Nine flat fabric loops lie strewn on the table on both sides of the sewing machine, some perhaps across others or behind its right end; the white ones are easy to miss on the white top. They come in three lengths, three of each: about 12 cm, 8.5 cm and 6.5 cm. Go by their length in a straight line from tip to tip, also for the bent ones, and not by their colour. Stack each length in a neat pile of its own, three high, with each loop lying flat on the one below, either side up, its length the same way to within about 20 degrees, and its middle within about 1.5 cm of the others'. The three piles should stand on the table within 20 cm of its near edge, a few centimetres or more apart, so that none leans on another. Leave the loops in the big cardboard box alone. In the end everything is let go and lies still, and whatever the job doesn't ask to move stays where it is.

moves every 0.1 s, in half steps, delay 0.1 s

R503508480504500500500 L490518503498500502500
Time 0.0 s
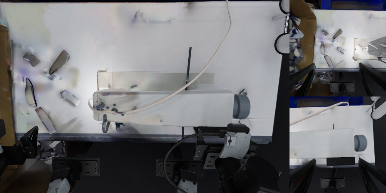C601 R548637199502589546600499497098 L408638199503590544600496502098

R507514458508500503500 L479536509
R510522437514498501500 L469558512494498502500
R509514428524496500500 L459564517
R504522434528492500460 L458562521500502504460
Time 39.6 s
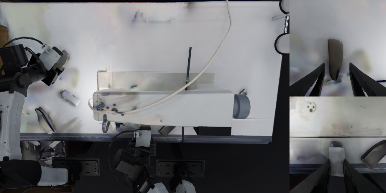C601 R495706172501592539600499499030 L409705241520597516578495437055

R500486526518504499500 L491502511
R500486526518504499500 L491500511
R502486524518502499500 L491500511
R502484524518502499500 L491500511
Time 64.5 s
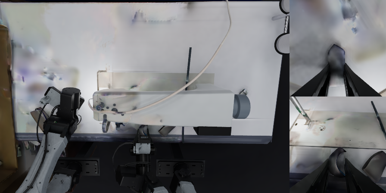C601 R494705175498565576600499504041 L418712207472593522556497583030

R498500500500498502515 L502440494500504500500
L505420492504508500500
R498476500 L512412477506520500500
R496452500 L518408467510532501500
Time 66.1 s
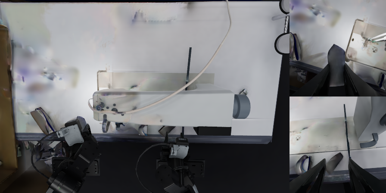C601 R527692176504573569600502492052 L439686183490589544596497527030

R530522478480474499500 L549490461516522501500
R521518481484472503500 L550492465516520499500
R515512485490472505500 L552494471516518499500
R509508491496470506500 L552496475514516499500
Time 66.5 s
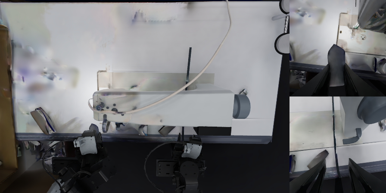C601 R539694173510578562599497488052 L450685176497587549600498509030

R508506495499470508500 L555500482512516499500
R512504499501472508500 L563498486512518495500
R520502503503472508500 L571494495511520491500
R524502508505472508500 L582488501511522487500
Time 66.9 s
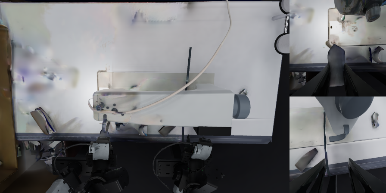C601 R547696171511580560599497487052 L458688171499587550600503496030

R535494516512472507500 L592484508509522487500
R546484527520474503500 L600482511507526484500
R560476538524476500500 L602482511503530486500
R571464547528478494500 L602486509501532486500
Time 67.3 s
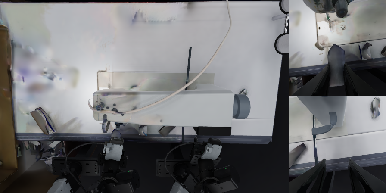C601 R556701167505584555599503486052 L469690171504586550599504486030

R583458556533482490500 L604488505497534486500
R590456558533486488500 L606490503495536486500
R590460564531490488500 L606490503495536488500
R592460568529494488500 L608488505493538487500
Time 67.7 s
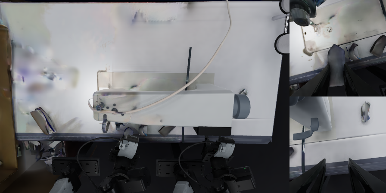C601 R567702170503581558599505488052 L480692172510588547596504473030

R589464574527496490500 L608488503493538487500
R591464576527500490500 L608490503493538487500
R587468582524504494500 L606490503493538489500
R580468588522506495500 L604492505491538489500
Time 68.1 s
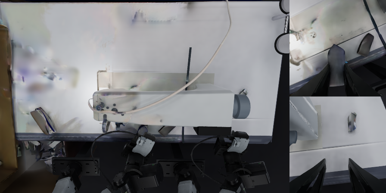C601 R580702176506579561599501488052 L493694173515590540591503459030

R574470595520508497500 L604492505491540491500
R570474597516508499500 L602494503491540491500
R561482600512510501500 L600496505491538491500
R552488598508512501500 L592498504493536491500
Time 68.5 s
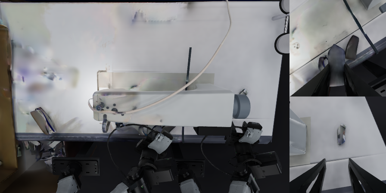C601 R590701187509576564599500485052 L506696174519593532583502444030

R535486578508510501500 L570494503495528492500
R527490570506510500500 L556496502495524492500
R524492564506510502500 L548496503495520492500
R520496565504508502500 L548498503497518492500
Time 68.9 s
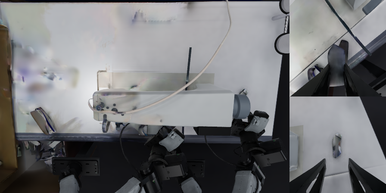C601 R594702196512577563598500482052 L515699174521594527576501435030

R518494561504508502500 L542500505497516492500
R515490547506506502500 L534492504497512490500
R513494541508504503500 L530492504499510488500
R510498537508502503500 L528492506499506488500
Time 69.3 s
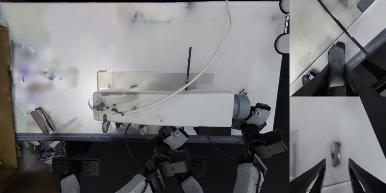C601 R595703201514578561598499479052 L517702174521595524572501431030

R507502539508502503500 L526496506499506486500
R507500541508500503500 L526502506499504488500
R507500543508500501500 L524504506501504488500
R509500543508500501500 L520508505499504488500
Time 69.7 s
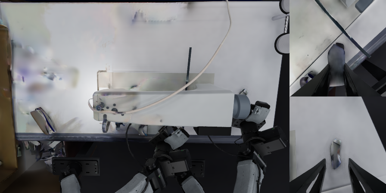C601 R596706202514579559598500478052 L518703174522595524572501430030

R507496539510500501500 L518506503499504490500
R508490535510500503500 L514502503499504490500
R508486533510500501500 L512500501499504490500
R506486530510500503500 L510498501499504492500
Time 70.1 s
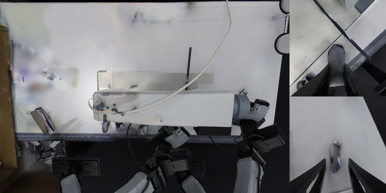C601 R596707203514579559597499477052 L519704174523594524572500430030

R506488530510500503500 L510498501499504492500
R504488530510498503500 L510496501499504492500
R502488526508498503500 L510496501499504492500
R499492520506498502500 L506494502500502494500
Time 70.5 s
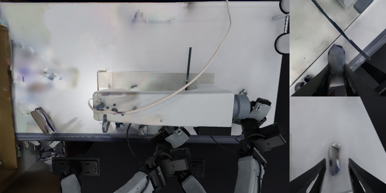C601 R597706205515578560597499477052 L520705174524594523571499430030

R495494512506498502500 L506492502
R494498506 L504492500
R496500502 L502490500
R496502500 L502492500
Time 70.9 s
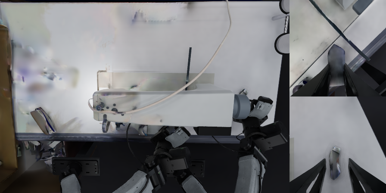C601 R597705207515577562597500477052 L520705174526594523571498429030

R496504498 L500492500
R496504498 L500492500
R498504496 L500492500
R498504496 L500492500
R498504496 L500492500
R498504496 L500492500
R498504496 L500492500
R496504496 L500494500
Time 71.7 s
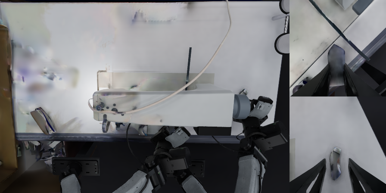C601 R597705208514576563597501477052 L520705174526594523571498429030

R498504496
R498504496
R498504496
R498504496
R498504498
hold
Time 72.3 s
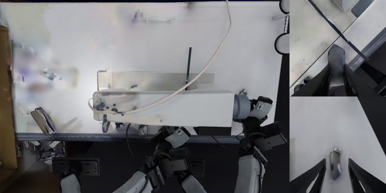C601 R597705208514577563597501477052 L521704174527593523571497429030

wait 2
R496512498 L498506498500502500500
R494520498498502500500 L498510498
R494526498 L500512498500504500500
R498520502500504498500 L506508500
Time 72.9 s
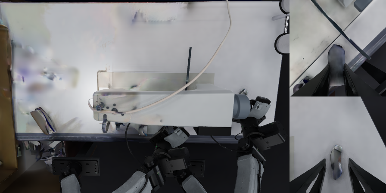C601 R596708207513577562597502477052 L519706174525594523571498429030

R502514504502506498500 L510508501
R504512504502506496500 L508510501
R506512504500506496500 L508510501
R508514505 L510512501
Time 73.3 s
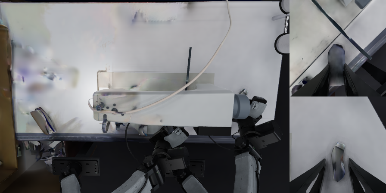C601 R594711206513577562597502477052 L519706174526594523570498429030

R510508505500504496495 L510510501
R508504503500504498495 L508510501
R504504498498504498494 L506510500
R504504498498504500494 L506510500
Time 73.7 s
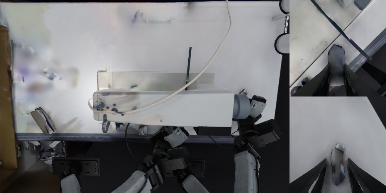C601 R595712207514576563597501477047 L519707174527594523570498429030

R504504498498504500494 L506510500
R504504498496504500494 L506510500
R502504496496504500494 L506510500
R502504496496504500494 L504510498
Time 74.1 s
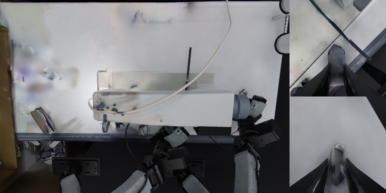C601 R595712207514576563597501477038 L520706174527593523570497428030

R500504498498502500494 L502510498
R500504498498502500494 L500512498
R500504496498500500494 L498512498
R500504496498500500494 L498512498
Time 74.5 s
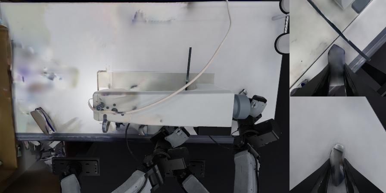C601 R595712207515576563597501476030 L520706174528593523569497428030

R500504496498500500494 L498510498
R500504496498500500494 L498508498
R498504496498500502494 L498504500
R498504496498500502494
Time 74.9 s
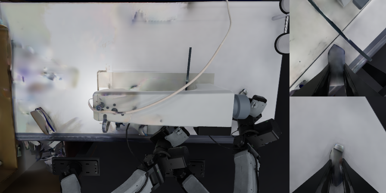C601 R595712207515576563597501476024 L520708174527593523569497428030

R498504496498500502495
R498504496498500502495
R498504498498500502507
R496504498
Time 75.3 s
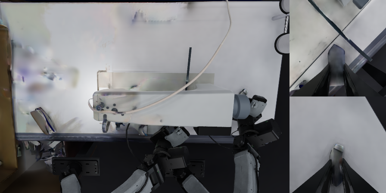C601 R595712207515576563597501476024 L520708174527593523569497428030

R498502498
R498502498
R498502498
hold
R500472500 L500500500500500500526
R500442500 L500500500500500500526
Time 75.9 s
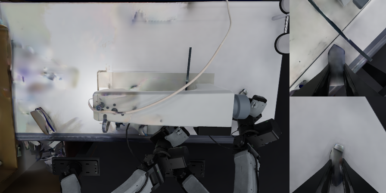C601 R595712207515576563597501475024 L520708174527593523569497428035

R500442500 L500500500500502502515
R502444502
R511444493511502491500 L500478500
R517438479515506487500 L500456500
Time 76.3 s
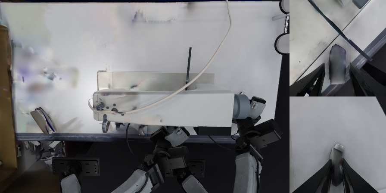C601 R593711204511581557597505474024 L520708174527594523569497428055

R515428459517512485500 L488436499
R508430438517516487500 L480416499
R494432433515516489500 L454416495
R486434435513518489500 L436414496503500492500
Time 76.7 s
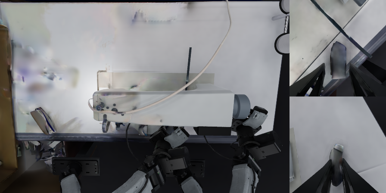C601 R593706195517580557594503467024 L518705173524595521569499427055

R472438442513516491500 L418428495503498492500
R464444445511518493500 L408448490
R453450449510520495500 L409462488
R447454450508522495500 L413466488
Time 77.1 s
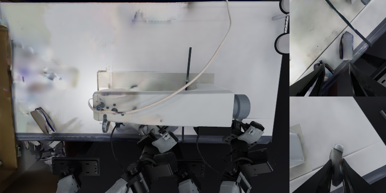C601 R588699184524579557592501460024 L506697173526594522569498428055

R441458454508522495500 L412464490502502496500
R437460458506522496500 L412464490502502494500
R430466465506520498500 L413466488502504494500
R426470467504522500500 L413470488
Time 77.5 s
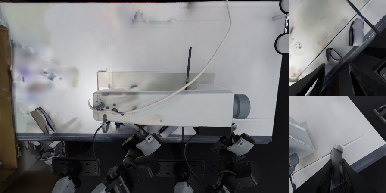C601 R578694176531577555587499452024 L493695171527594523570498428055

R424476469504522502500 L413472486
R424480469504524502500 L411476486
R434484472504528502500 L411478484
R444488474504530502500 L409480484
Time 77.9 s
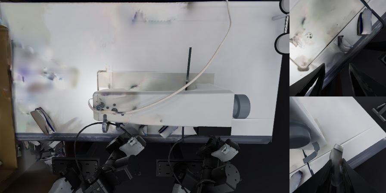C601 R563690173533577555586499450024 L479692171528593524570497429055

R457488477504532500500 L409482484
R469478484510534499500 L409484484
R474468492516536497500 L409486482498506502500
R476460500520536495500 L411488482498506504500
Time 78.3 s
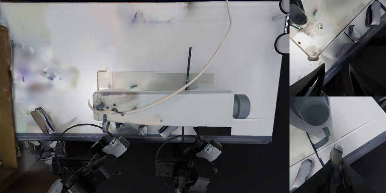C601 R551692169533582548585496448024 L465689171528593525571497430055

R476460506522534497500 L419490481496506504500
R473464508522534499500 L425492479496508504500
R469468512524536502500 L451494479496510502500
R461470515526534502500 L474498476496510502500
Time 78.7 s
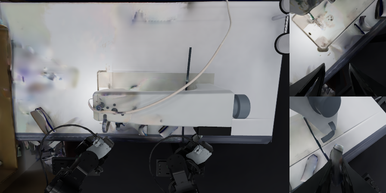C601 R544692168538581544582492444024 L453688171527593525572498431055

R449476521526532504500 L491498477496510500500
R440482522528532506500 L495498482498506500500
R434492528528532508500 L497498486
R432498532525530512500 L497496488
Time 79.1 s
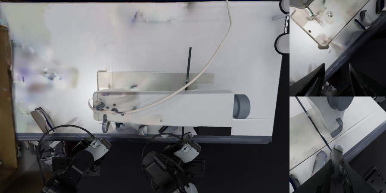C601 R534692169544579542578490438024 L451688170526594523570498429055

R450494529525524514500 L499496490
R450498531525520516500 L499498492
R450500531525514516500 L500500496
R448504531521510513500
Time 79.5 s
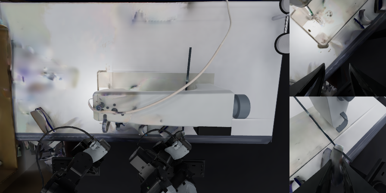C601 R527695170549578539572489431024 L450687169527594523570497428055

R456500529519508513500
R466500528519506515500
R474502524517506513500
R481506519517504511500
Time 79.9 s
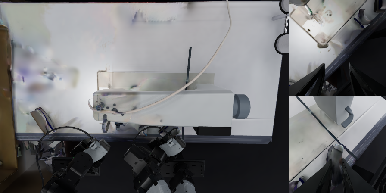C601 R523698172550577539570492429024 L450687168527594522570497428055

R485508517515502509500
R489510513513502509500
R495512510512500507500
R495512510510500505500
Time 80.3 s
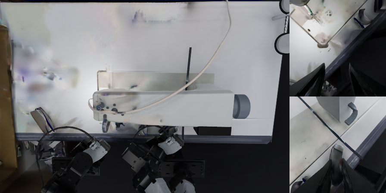C601 R522700173548578541569495428024 L450687168527594522570497428055

R495506510510500505500
R495502510510500505500
R497498508510500505500
R497496508510500503500
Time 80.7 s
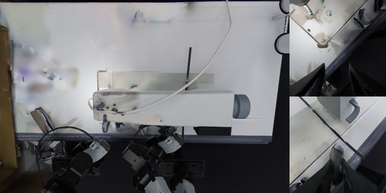C601 R521702173548578541569496428024 L450687168527594522570497428055

R497496508510500503500
R497494508510500503500
R500496506508500503500
R500494506506502502500
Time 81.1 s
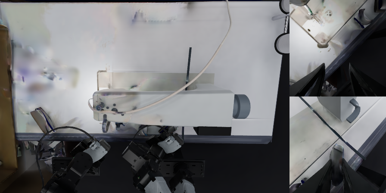C601 R521702173548577542569497428024 L450687168527594522570497428055

R498494504506502502500
R498494504
R498496502
hold
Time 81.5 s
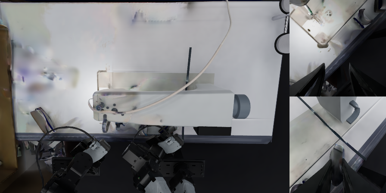C601 R521702174547576544569499427024 L450687168527594522570497428055

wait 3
R500506500498498500500
R502512500
R504518500498496500500
R504516498
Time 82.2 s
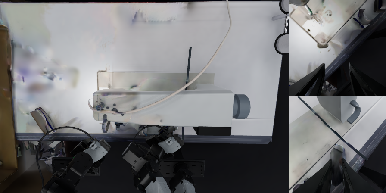C601 R521702174547576545569501427024 L450687168527594522570497428055

R502516500
R500514502
R502512500
R504510498496496498500
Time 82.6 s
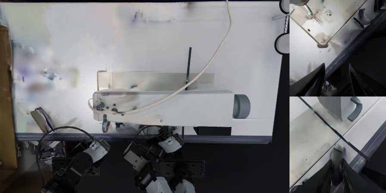C601 R521703174545577546569502427024 L450687168527594522570497428055

R504508498496496496500
R506508498494496496500
R504506498494496496500
R504506498496496496500
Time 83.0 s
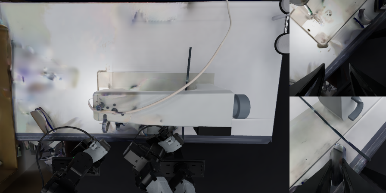C601 R521704174545577546569502428024 L450687168527594522570497428055

R504506498
R504504498
hold
hold
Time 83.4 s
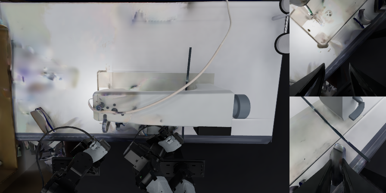C601 R521705174545577546571500429024 L450687168527594523570497428055

R500500500500502500526
R502500500500502500526
R500500500500502500515
hold
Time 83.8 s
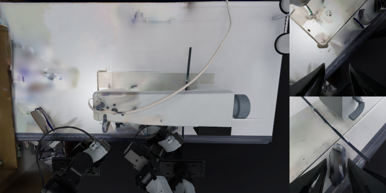C601 R522705174546577545571500429048 L450687168527594523570497428055

R500478500
R498454500
R508434497498500504500
R518418495497500508500
R545428481489500509500
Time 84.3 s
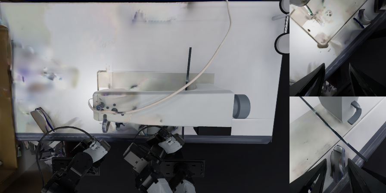C601 R522700175545577546570502429048 L450687168527594523570497428055

R562444468481498509500
R571460459475494510500
R569470454471490510500
R565480450469486512500
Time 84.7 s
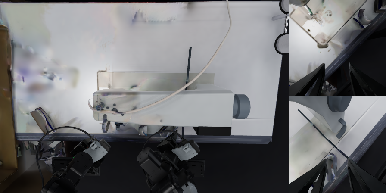C601 R533690173542580543566506425048 L450687168527594523570497428055

R557488450469482512500
R531496460475480510500
R518500467479476511500
R510500473483478511500
